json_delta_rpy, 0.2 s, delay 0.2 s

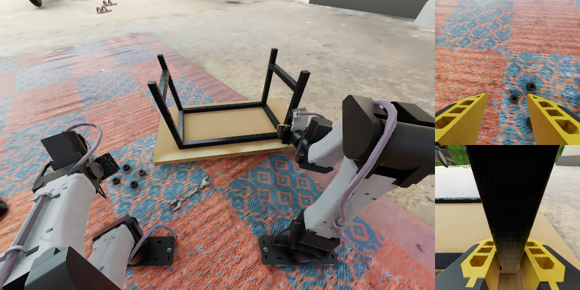R 416 -275 88, 95 13 -29, 14 -99 0, 21. L 205 379 99, 54 46 -70, 65 -76 1, 60. Camera -83 3 546, 66 -1 -75, -1 -100 0

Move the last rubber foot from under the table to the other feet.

{"right": {"position": {"x": -1.7, "y": -0.5, "z": -6.6}, "rotation": {"roll": 0.1, "pitch": -1.6, "yaw": 0.0}, "grip": 0.00}, "left": {"rotation": {"roll": 0.1, "pitch": -0.1, "yaw": 0.0}}}
